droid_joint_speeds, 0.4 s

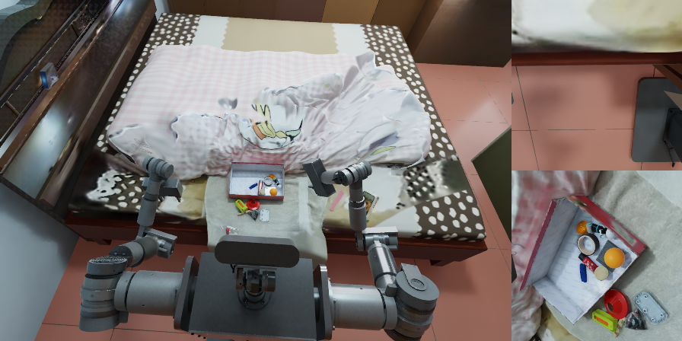R joints 147 -80 -104 -98 33 114 84, 544 -202 254, 50 26 -82, -66 -50 -56, 80. L joints -117 -87 104 -110 -13 133 -20, 460 423 124, 1 -2 -100, 0 -100 2, 80. Camera -112 5 1263, 56 2 -83, 6 -100 2

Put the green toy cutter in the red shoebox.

[0.00, 0.01, 0.13, -0.06, -0.01, 0.11, -0.09, 0.00, 0.00, 0.00, 0.00, 0.00, 0.00, 0.00, 0.00, 0.00]
